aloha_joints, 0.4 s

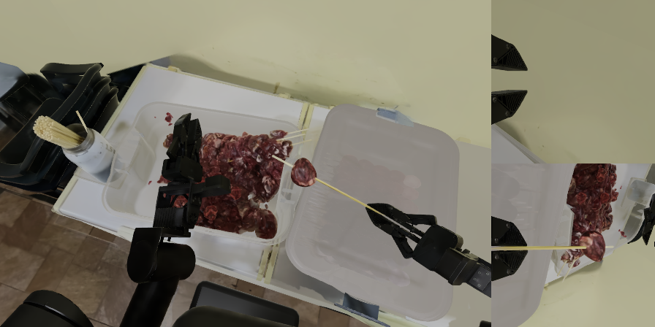R joints 22 -43 -20 -132 -3 5 59, 394 -205 277, 50 71 -50, 82 -22 53, 4. L joints 21 1 -7 -132 -67 22 -1, 482 275 304, 97 25 6, 17 -45 -88, 24. Camera 155 26 862, 41 13 -90, 29 -96 0
[0.363, 0.023, -0.114, -2.304, -1.174, 0.388, -0.023, 0.24, 0.382, -0.748, -0.355, -2.296, -0.057, 0.096, 1.031, 0.04]

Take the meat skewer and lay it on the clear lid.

[0.254, -0.011, -0.212, -2.175, -0.827, 0.582, 0.520, 0.25, 0.550, -0.702, -0.688, -2.206, -0.215, 0.061, 1.307, 0.00]
